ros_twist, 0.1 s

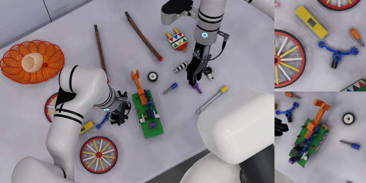R 281 -124 130, -31 28 -91, 29 -88 -38, 21. L 316 74 73, -7 -26 -96, 72 -68 13, 19. Camera 14 224 1205, 28 -17 -94, -53 -85 0

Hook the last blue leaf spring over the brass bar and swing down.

right_twist: {linear: {x: 0.000, y: 0.000, z: 0.000}, angular: {x: 0.00, y: 0.00, z: 0.00}}
right_gripper: {position: 0.022}
left_twist: {linear: {x: 0.001, y: 0.066, z: -0.057}, angular: {x: 0.61, y: -0.29, z: -0.67}}
left_gripper: {position: 0.019}
